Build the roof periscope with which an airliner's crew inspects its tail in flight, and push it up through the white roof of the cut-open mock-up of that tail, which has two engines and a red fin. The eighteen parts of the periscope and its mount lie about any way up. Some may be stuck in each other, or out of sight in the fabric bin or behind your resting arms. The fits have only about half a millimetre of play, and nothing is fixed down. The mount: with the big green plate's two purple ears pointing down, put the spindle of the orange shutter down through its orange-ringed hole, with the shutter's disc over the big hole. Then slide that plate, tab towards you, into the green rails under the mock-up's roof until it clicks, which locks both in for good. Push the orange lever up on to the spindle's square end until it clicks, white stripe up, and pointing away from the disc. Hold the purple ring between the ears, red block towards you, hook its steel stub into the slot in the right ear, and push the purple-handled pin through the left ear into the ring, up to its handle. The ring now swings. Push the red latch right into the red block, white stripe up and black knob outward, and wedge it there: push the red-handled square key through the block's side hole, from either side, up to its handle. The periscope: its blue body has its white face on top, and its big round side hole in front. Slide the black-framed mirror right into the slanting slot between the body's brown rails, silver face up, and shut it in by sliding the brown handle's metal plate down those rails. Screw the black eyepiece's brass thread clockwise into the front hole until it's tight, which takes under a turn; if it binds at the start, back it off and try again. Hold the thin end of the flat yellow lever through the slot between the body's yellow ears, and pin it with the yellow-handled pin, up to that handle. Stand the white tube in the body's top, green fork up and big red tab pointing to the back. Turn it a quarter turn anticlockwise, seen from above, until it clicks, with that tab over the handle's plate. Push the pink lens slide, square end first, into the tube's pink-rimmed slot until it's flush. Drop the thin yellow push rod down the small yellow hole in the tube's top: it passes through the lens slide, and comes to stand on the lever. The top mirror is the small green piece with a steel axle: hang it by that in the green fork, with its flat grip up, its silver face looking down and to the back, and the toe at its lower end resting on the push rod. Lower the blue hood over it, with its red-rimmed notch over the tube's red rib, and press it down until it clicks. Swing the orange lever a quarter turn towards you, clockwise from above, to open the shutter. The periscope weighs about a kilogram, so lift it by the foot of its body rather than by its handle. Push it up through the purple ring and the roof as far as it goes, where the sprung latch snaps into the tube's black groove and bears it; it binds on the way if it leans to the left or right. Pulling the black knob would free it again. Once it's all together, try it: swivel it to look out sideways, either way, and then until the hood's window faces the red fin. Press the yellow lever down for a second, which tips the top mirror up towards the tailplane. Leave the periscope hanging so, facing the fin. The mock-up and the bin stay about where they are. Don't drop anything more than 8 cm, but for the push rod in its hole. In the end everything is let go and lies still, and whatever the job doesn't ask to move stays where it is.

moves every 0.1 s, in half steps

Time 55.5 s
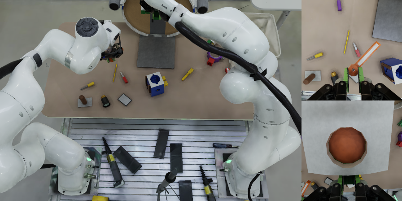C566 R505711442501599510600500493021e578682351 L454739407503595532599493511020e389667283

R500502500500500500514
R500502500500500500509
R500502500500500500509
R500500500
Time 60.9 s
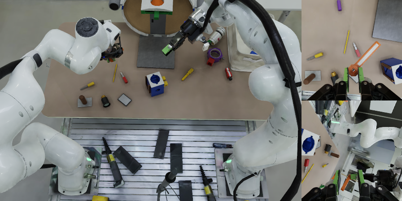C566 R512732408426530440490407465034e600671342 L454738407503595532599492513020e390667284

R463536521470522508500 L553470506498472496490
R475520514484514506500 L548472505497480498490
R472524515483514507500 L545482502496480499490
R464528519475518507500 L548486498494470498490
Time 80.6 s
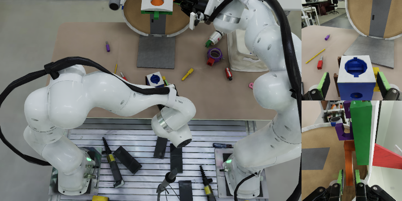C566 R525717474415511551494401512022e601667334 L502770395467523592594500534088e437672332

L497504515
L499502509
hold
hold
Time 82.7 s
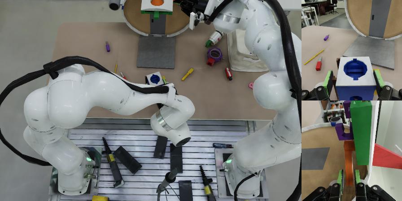C566 R525717474415511551494401511022e601667334 L501771397468523592594500533076e437672332

R539494476 L495488504474504491490
R551494463505492496538 L491486506467506488490
R545498458510484490538 L489486505468506490490
R531506463513476482534 L491492506470504491490
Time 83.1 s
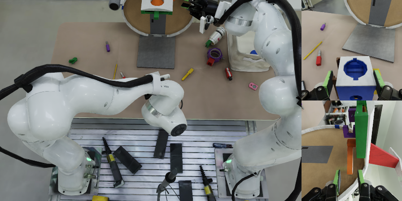C566 R535716467412513545488401505039e604665327 L500769398473546585595501530076e425665321

R526508467515472479526 L496492509468504490490
R520506468515470479516 L495492511470504491490
R521508471517472480508 L494494508470506491490
R518508471517472480500 L496498509470506491490
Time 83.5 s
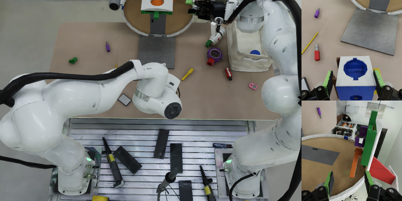C566 R539718460407522529474404489060e606665327 L499769400480565573596501526076e419663313

R517508473515472479500 L496500509467506491490
R520508472515470479500 L497502508467504491490
R520508472517470480500 L498504506467504491490
R520508472517472480500 L499506504467504491490
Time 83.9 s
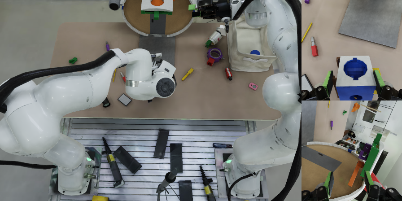C566 R542719454406531514466410473060e607665328 L498770402485580559597501524076e416662311

R520510475516472477500 L500508503467506491490
R519508474516472477500 L502512504466506493490
R521508473515472479500 L503514502466504493490
R523510475517472480500 L506516502466504493490
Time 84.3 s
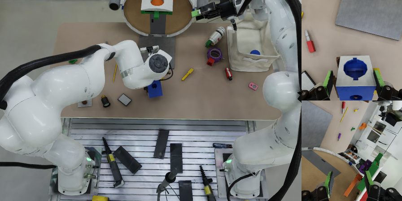C566 R547720447411546498461422452060e608665329 L497773403492593536598501520076e415662315

R521508473518472478500 L506518499466506493490
R520508475516472477500 L505520496466506493490
R521508473516472477500 L507522497466504493490
R521508473518472478500 L507524497466504493490
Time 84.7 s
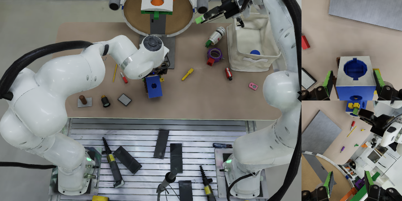C566 R550721442419558489461433436060e608665329 L498776403497599516599501517076e417663321

R521508473518472478500 L507524497465504494490
R520508472516472477500 L508524496465504494490
R520506472516474477500 L510522497466506496490
R521508473517474480500 L510524497467506494490
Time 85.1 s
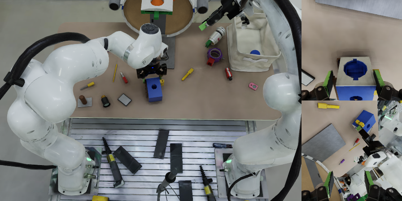C566 R554723436432571481467448421060e608665328 L498782402500600492599501513076e420666332

R523508472518472478500 L508524496467504494490
R523508472518472478500 L506512499481502496490
R520506475518474478500 L506500499493500500490
R521506473518474478500 L504498498
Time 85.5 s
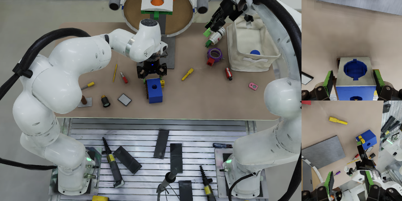C566 R559724429449583479480465408060e607664323 L499785402502597477599501511076e423669339

R524508473518472478500
R521508473518472478500
R521508473518474478500
R521508473518474478500
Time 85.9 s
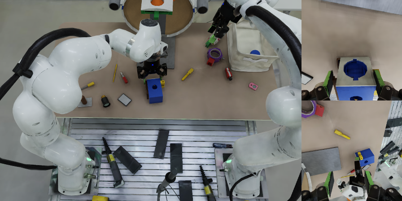C566 R563725423466592481496479402060e607663316 L499785402502597477599501511076e423669339

R521508473518474478500
R523508475518474478500
R522508476521472478500
R521506478519474480500
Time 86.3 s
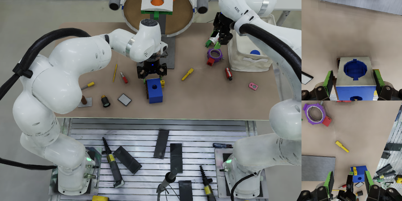C566 R567726418482598487512489401060e607662309 L499785402502597477599501512076e423669339

R516506482516480484500
R515506486511484488500
R508504496507492493500
R505500496507494493500
